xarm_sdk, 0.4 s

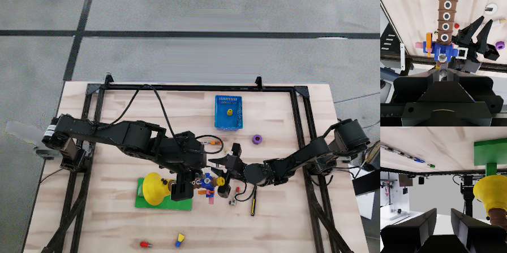R -18 -44 117, 33 91 -26, -94 35 0, 20. L -101 3 293, -11 -61 -79, 99 -1 -12, 11. Camera -296 25 1045, 42 0 -91, 1 -100 0
right.set_servo_cartesian([-18.5, -43.6, 117.2, 179.4, 75.0, -110.9])
right.set_gripper_position(217)
left.set_servo_cartesian([-101.0, 3.1, 293.1, -171.0, 37.1, 94.7])
left.set_gripper_position(121)

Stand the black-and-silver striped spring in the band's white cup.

right.set_servo_cartesian([-18.5, -43.5, 117.4, 179.6, 75.0, -110.6])
right.set_gripper_position(216)
left.set_servo_cartesian([-104.6, 4.0, 289.1, -175.1, 36.4, 89.4])
left.set_gripper_position(0)
